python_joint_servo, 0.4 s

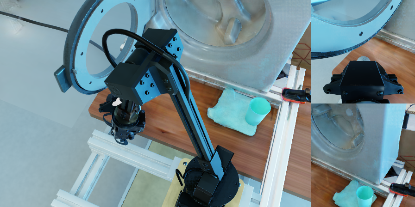R joints 82 22 55 -124 50 168, 137 264 57, 70 45 -56, 56 -83 2, 30. Camera -208 26 709, 48 20 -85, 39 -92 1
arm.servo_j([1.433, 0.391, 0.963, -2.162, 0.868, 2.935])
arm.gripper.move(0.030)

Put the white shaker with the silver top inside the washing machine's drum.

arm.servo_j([1.426, 0.296, 1.020, -2.140, 0.835, 2.905])
arm.gripper.move(0.000)
